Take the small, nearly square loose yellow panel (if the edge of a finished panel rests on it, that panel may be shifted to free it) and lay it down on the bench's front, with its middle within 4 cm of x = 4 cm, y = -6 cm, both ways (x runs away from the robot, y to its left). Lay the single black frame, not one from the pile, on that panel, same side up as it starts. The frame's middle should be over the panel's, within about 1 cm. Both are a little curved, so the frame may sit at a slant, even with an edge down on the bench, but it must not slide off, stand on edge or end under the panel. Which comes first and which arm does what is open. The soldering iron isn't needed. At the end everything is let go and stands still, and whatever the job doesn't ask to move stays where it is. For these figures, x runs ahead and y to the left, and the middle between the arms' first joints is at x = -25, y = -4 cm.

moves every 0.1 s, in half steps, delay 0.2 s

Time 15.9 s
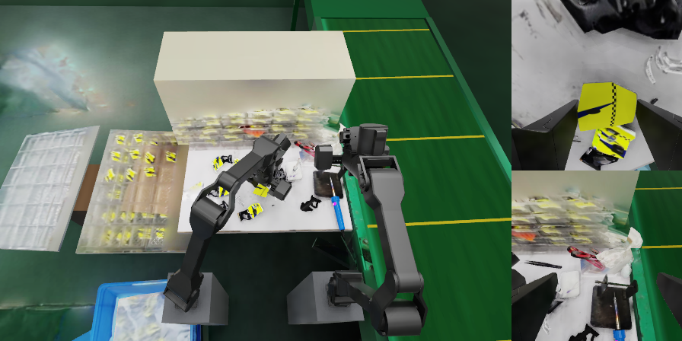C560 R563665363496564577600500505087 L511726356497600499579502439046

L531500452500564500500
L527502459501556498500
L519502469501542498500
L512500481500526500500
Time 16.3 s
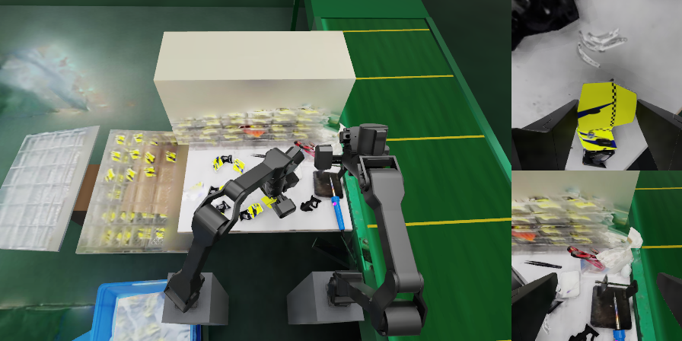C560 R563665363496564577600500505087 L518726346497600499544500410046

L505500491500510500500
hold
hold
hold
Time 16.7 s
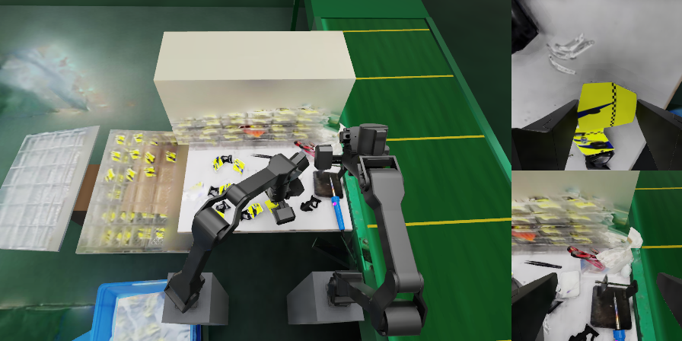C560 R563665363496564577600500505087 L520726342498600499528500404046

hold
L500510500
L500520500
L500516500
L500516500
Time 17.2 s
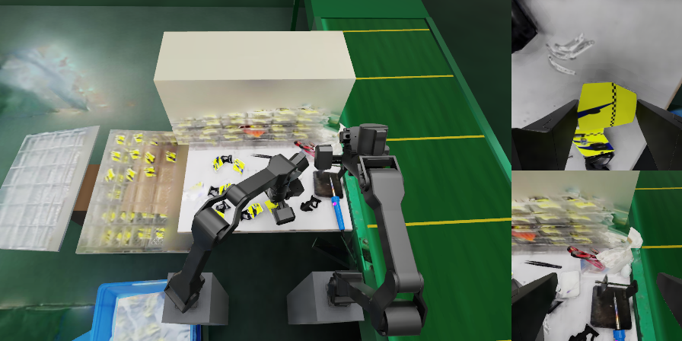C560 R563665363496564577600500505087 L520727342498600500529500404046

L500518500
L498518499
L500514500
L500512500
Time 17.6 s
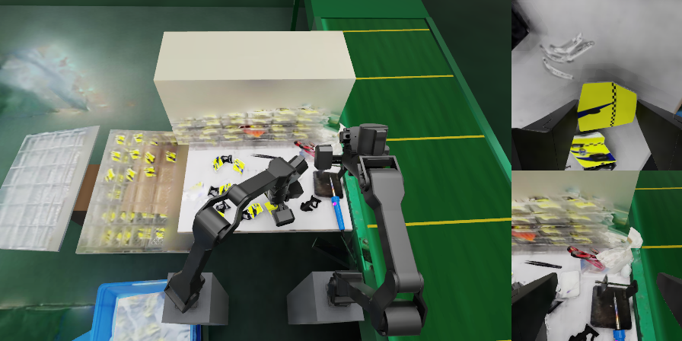C560 R563665363496564577600500505087 L520731342498600500529500404046

L500512500
L500508500
L500504500
hold
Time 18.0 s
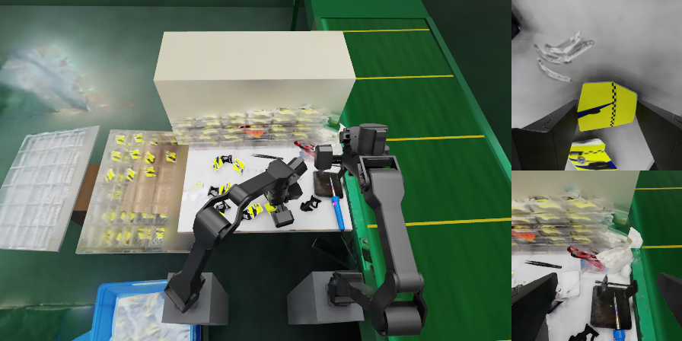C560 R563665363496564577600500505087 L520733342498600500529500404046

L500502500500500500514
L499502502500500500512
L500502500500500500507
hold
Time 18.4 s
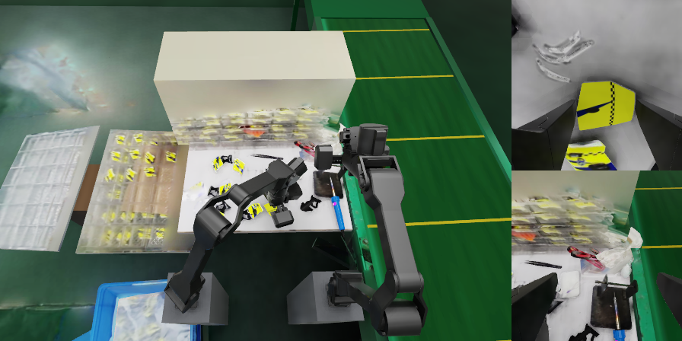C560 R563665363496564577600500505087 L520733342498600500529500404055

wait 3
L500494500
L500488500
L499480502
L500476500
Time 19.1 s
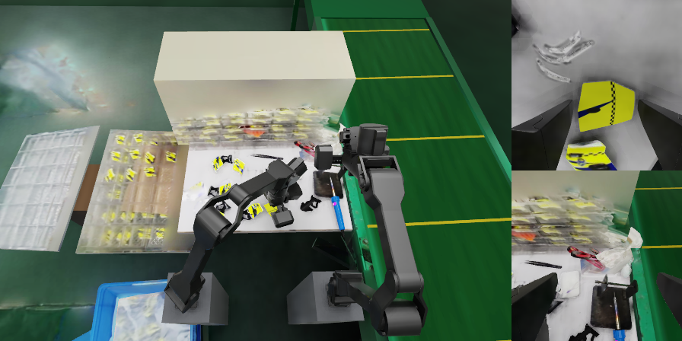C560 R563665363496564577600500505087 L520733342498600499529500404056

L502474501
L502474501
L502484501
L500492500
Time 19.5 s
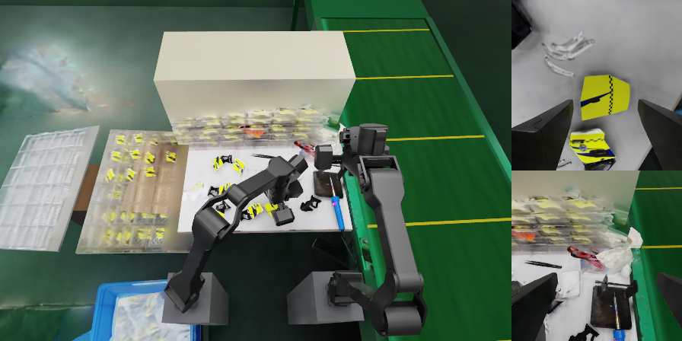C560 R563665363496564577600500505087 L520728342498600499529500404056

hold
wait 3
L486492508500492500500
L447476520500474500500
L397454533500450500500
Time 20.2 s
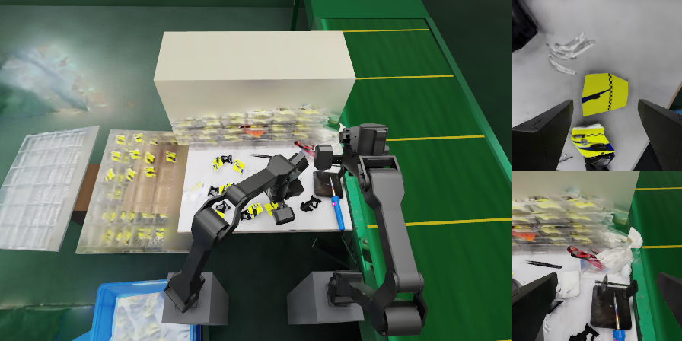C560 R563665363496564577600500505087 L519727342498600500529500404056

L354440534500428500500
L329434520500414500500
L320436499500410500500
L330440479500412500500
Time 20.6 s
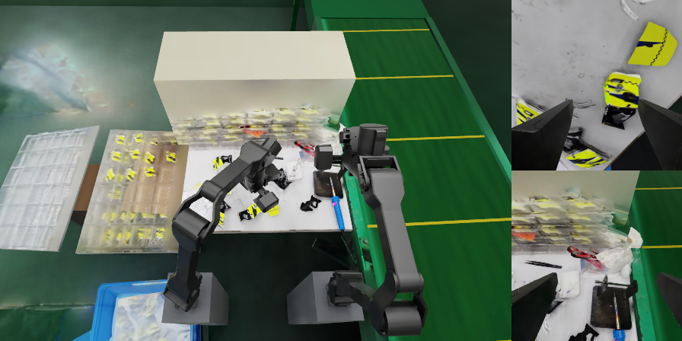C560 R563665363496564577600500505087 L498717349498600499563501422056

L355450465500422500500
L390464462500438500500
L436480471500460500500
L475492486500484500500
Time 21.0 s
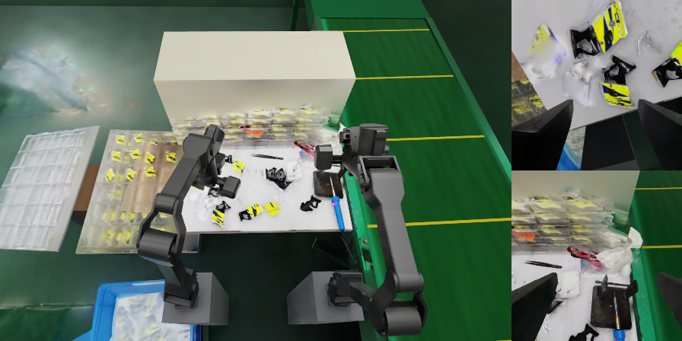C560 R563665363496564577600500505087 L467706345498600499595501470056

L496498499
hold
hold
hold
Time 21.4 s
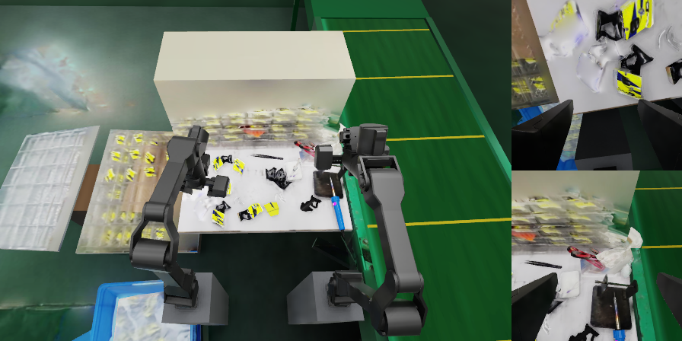C560 R563665363496564577600500505087 L461704343498600499598502482056

R495518502495502502500
R483566506479506509500
R468628505459514516500
R457678490444522517500
R453696467437528512500
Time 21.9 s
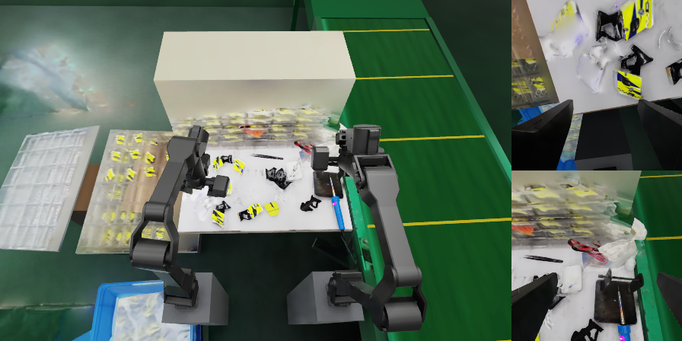C560 R561674363496571571600503502087 L461704343498600499598502482056

R459692445437530503500
R470668433444530495500
R483628433458524492500
R492576454475516492500
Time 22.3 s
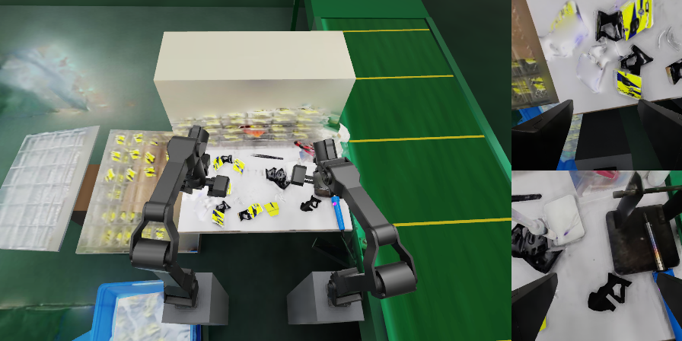C560 R552710355503593536598505481087 L461704343498600499598502482056

R497530480489506496500
R499506497
hold
hold
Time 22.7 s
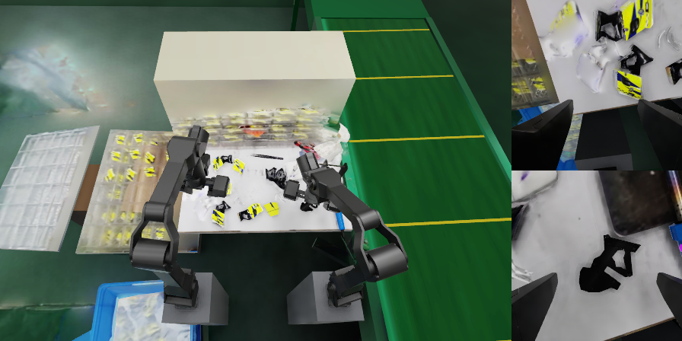C560 R551724347510597520596496471087 L461704343498600499598502482056

hold
R499508502502500501495
R501518503502502501495
R502524501500502500492
R502524501499502502495
R500524500500500500495
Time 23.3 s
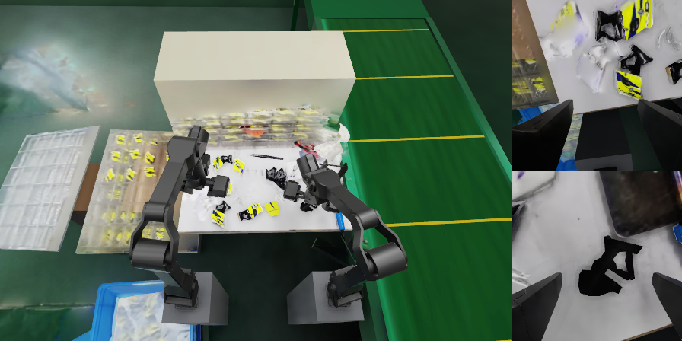C560 R551726348510597521596497471079 L461704343498600499598502482056

R500524500
R498514499
R500510500
R500510500
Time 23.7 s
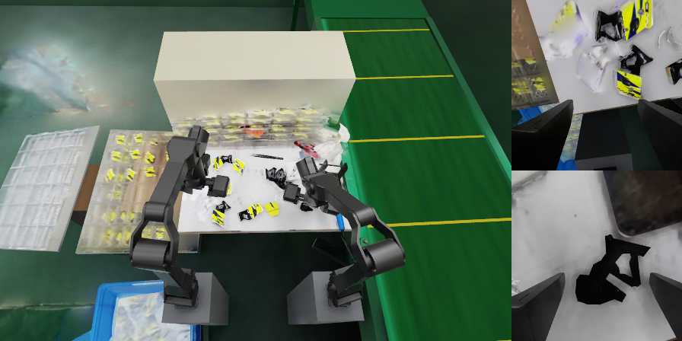C560 R551730348510597521596497471074 L461704343498600499598502482056

R500510500
R500508500
R500504500500500500495
R500502500498500499495
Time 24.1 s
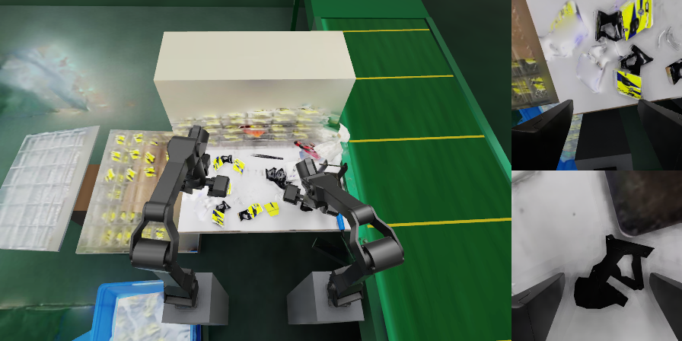C560 R551732348510597521596497471074 L461704343498600499598502482056

R500500500498500499492
R501500498500500500492
R498500499501500503492
R500502500500500500492
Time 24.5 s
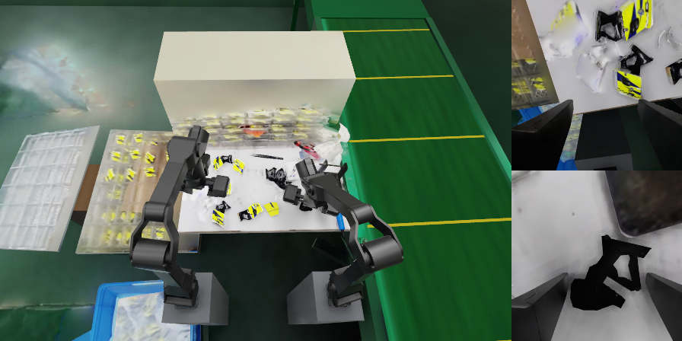C560 R551732348510597520596496471064 L461704343498600499598502482056

R501502498498500499495
R500500500500500500495
R500496500500500500492
R498492499500500500495
